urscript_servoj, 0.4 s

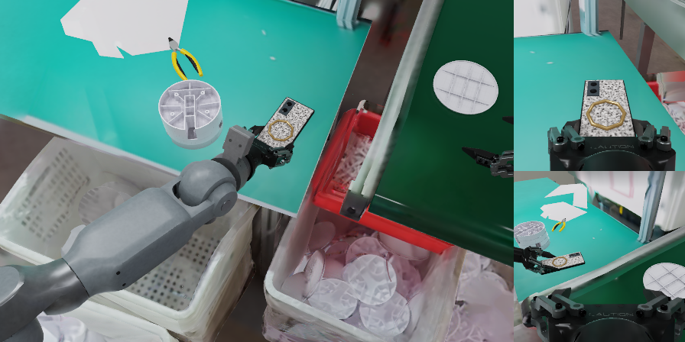R joints -137 27 108 114 69 -30 -31, 421 -432 226, 76 33 -56, 39 -92 -2, 101. L joints -1 -69 56 -80 -72 19 -16, 627 -144 9, 59 -60 -54, -71 -70 0, 76. Camera 109 27 865, 46 -11 -88, -23 -97 0
servoj([-2.3906, 0.4775, 1.8905, 1.9924, 1.2102, -0.5267, -0.5482]) # right
rq_move(0) # right
servoj([-0.0249, -1.2001, 0.9789, -1.3914, -1.2509, 0.3383, -0.2790]) # left
rq_move(64) # left

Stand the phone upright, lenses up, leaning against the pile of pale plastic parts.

servoj([-0.0331, -1.1886, 0.9735, -1.4145, -1.2597, 0.3510, -0.2878]) # left
rq_move(117) # left
